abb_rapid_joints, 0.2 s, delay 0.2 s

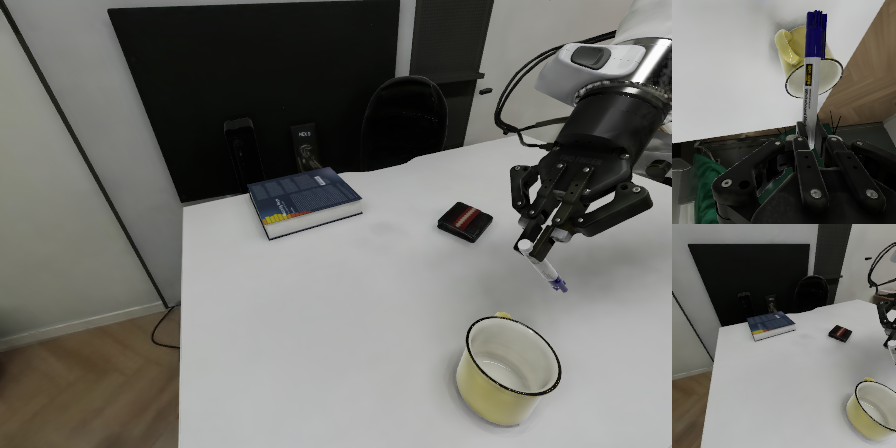R joints -47 68 49 -132 -25 160 -79, 403 254 189, -23 65 -73, -97 -11 20, 15. Camera 239 541 410, 77 -27 -58, -36 -93 -4
MoveAbsJ [-47.3,67.9,49.1,-132.0,-25.0,160.3,-79.2], vmax, fine, tool0;
g_MoveTo 14.8;

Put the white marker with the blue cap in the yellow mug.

MoveAbsJ [-48.1,71.2,51.8,-133.4,-29.7,156.2,-89.8], vmax, fine, tool0;
g_MoveTo 0.0;
